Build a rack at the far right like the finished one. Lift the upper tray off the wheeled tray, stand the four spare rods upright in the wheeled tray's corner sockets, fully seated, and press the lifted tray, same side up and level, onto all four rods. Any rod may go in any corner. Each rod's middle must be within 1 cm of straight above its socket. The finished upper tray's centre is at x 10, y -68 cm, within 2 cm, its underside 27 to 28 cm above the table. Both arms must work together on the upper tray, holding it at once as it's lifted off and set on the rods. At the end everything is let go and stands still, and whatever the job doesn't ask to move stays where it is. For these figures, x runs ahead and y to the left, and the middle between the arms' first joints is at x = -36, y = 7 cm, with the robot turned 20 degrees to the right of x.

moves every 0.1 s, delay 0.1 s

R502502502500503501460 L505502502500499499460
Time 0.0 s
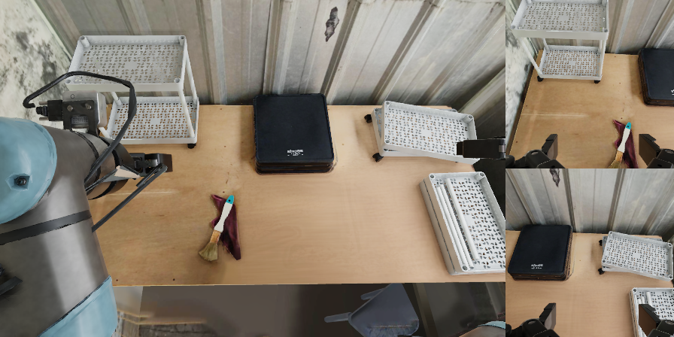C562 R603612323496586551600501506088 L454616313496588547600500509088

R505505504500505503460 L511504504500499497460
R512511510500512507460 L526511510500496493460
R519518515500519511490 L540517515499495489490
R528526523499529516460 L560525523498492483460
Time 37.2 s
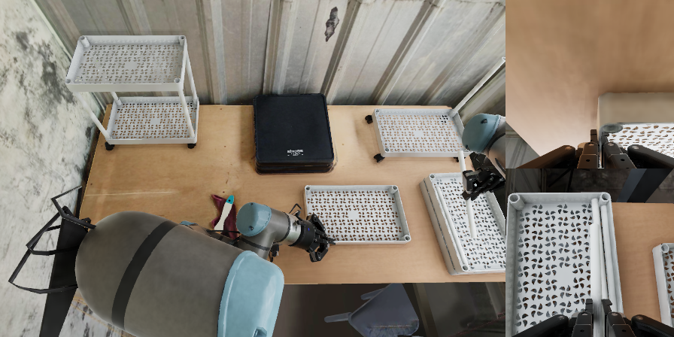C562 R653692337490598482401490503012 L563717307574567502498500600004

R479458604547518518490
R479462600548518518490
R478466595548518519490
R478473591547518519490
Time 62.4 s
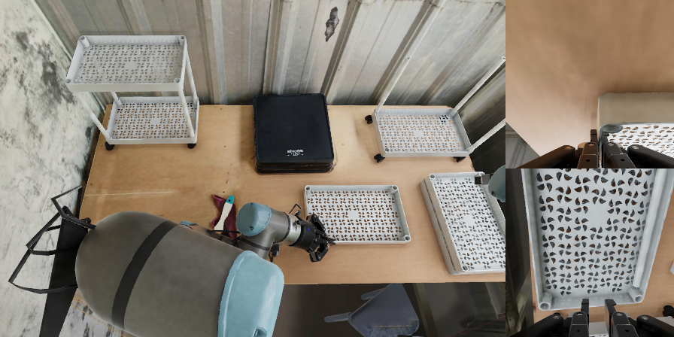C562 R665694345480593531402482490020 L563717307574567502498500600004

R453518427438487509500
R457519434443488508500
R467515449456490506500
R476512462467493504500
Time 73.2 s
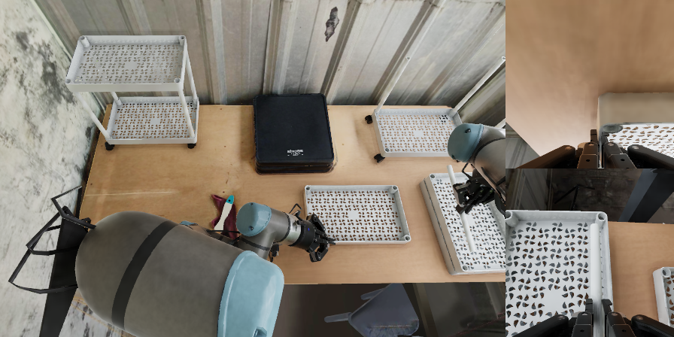C562 R649696327493595471400492498012 L563717307574567502498500600004

R480457569542511522490
R481459569543511523490
R482463564544511523490
R483466562544511524490
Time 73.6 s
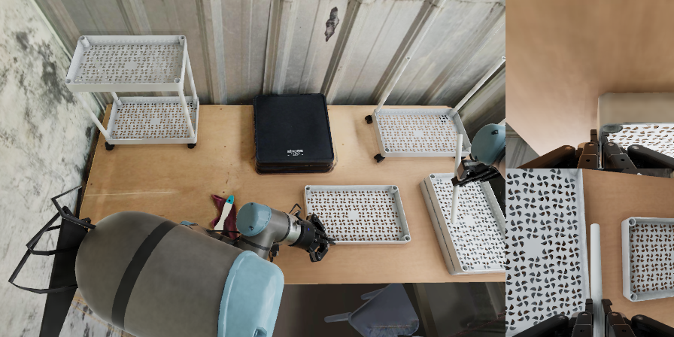C562 R644686344474596505403474502012 L563717307574567502498500600004

R484470558544511524490
R484474555544511524490
R484480552544511524490
R484484549544511524490
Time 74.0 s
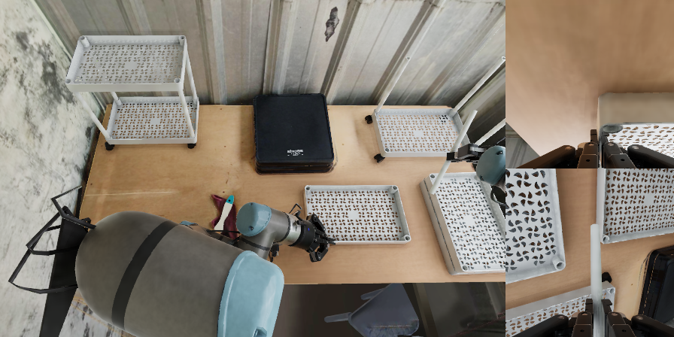C562 R640679359458581542411455498012 L563717307574567502498500600004

R483490546542510523490
R481496545540509522490
R479506544533508518490
R482508533524505514490
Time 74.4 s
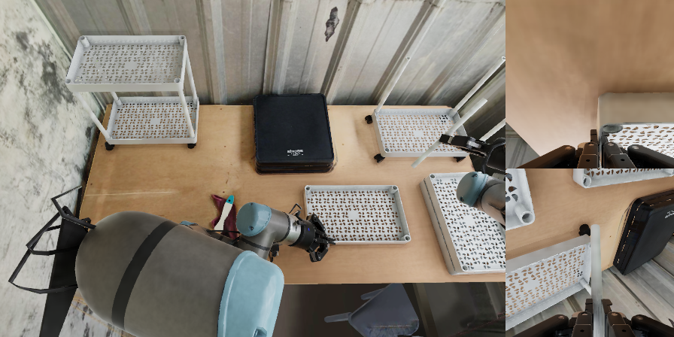C562 R637676372451553569420442488012 L563717307574567502498500600004

R485509522516503509490
R490506513509501506490
R494504506504500503490
R497503503
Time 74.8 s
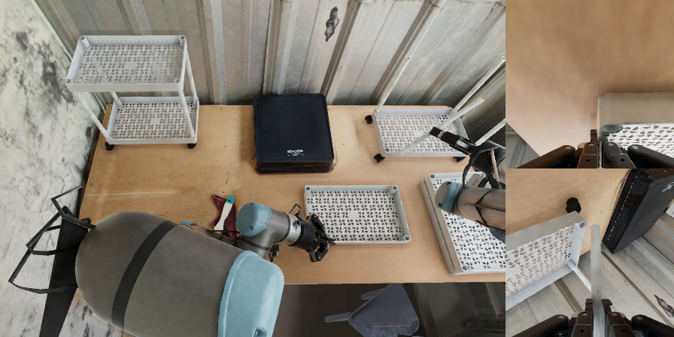C562 R633677378449537578425437481012 L563717307574567502498500600004

R498502502
R499501501
hold
hold
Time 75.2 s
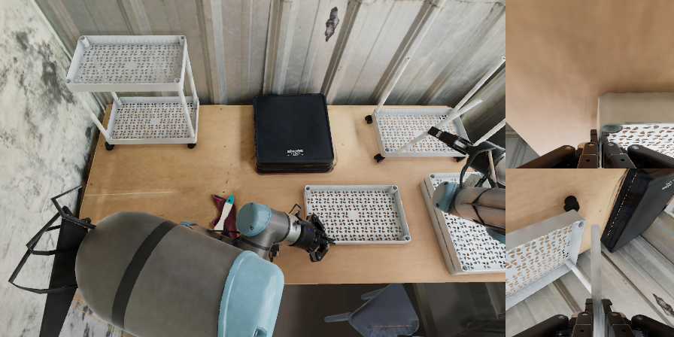C562 R632678378448535578426436480012 L563717307574567502498500600004

hold
hold
hold
hold
hold
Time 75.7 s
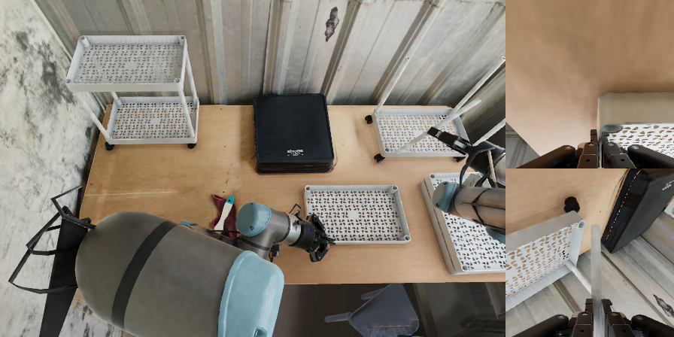C562 R632678379448536578426436480012 L563717307574567502498500600004

hold
hold
hold
hold
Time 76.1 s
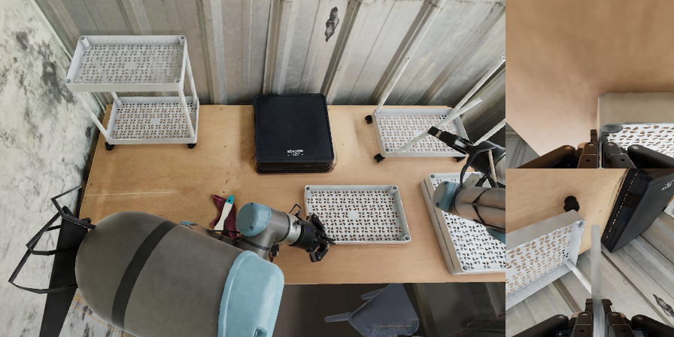C562 R632678379448536578426436480012 L563717307574567502498500600004

hold
R498504504501503500490
R496506508502505501490
R493512513503508501490
R490518517504510502490
R491520515503509502490
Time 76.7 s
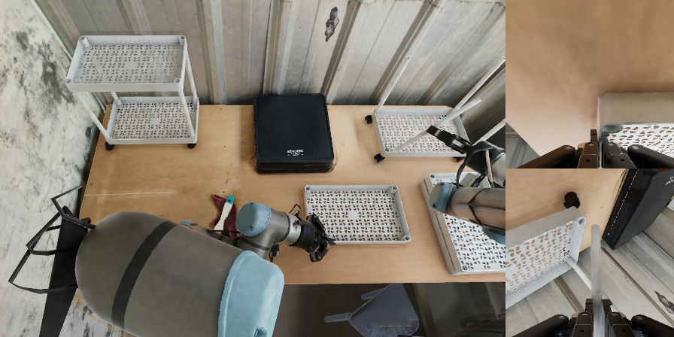C562 R632678380451534580425436482012 L563717307574567502498500600004

R493520512502506502490
R495515507501504501490
R497511504
R498507502
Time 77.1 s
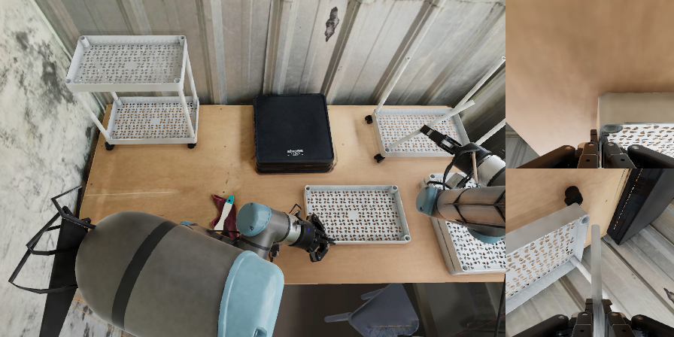C562 R630682383456532584425436485012 L563717307574567502498500600004

R499505501
R499504501
R499503500
R499503500
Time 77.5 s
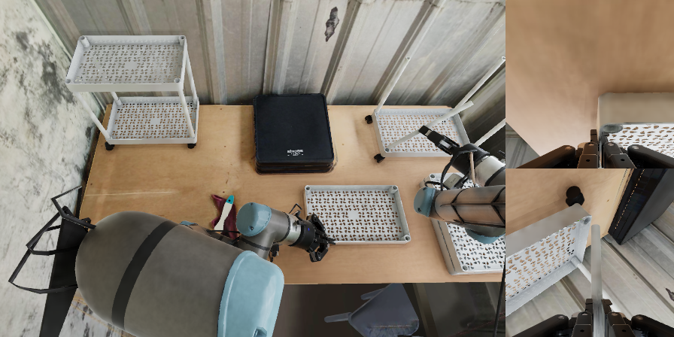C562 R630683383457531584425436485012 L563717307574567502498500600004

hold
hold
hold
hold
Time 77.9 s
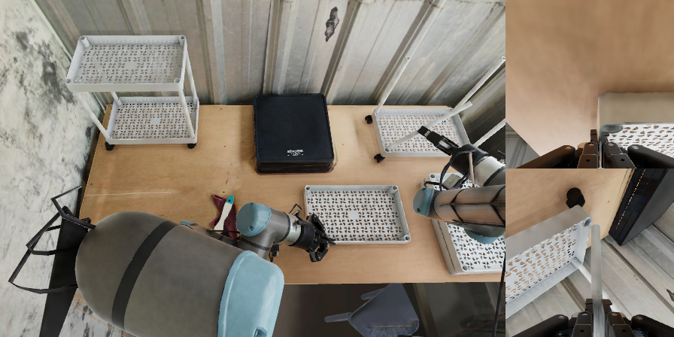C562 R630684383457532584425436485012 L563717307574567502498500600004

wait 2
R500501500
R500502500
R500505501
R501508501
R502508501
R503507501
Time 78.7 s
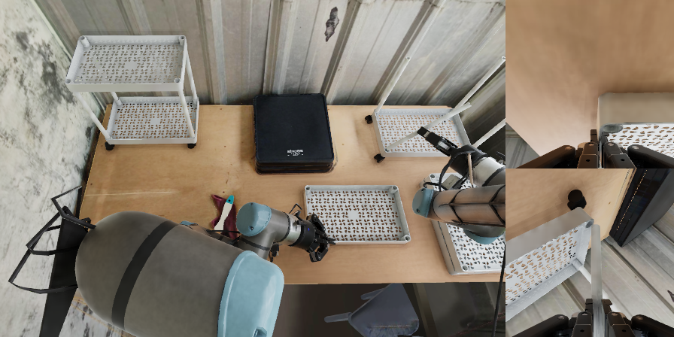C562 R630685383457532584425436485012 L563717307574567502498500600004

R504506502
R505505501
R502501501501500496490
R498498500502500492490
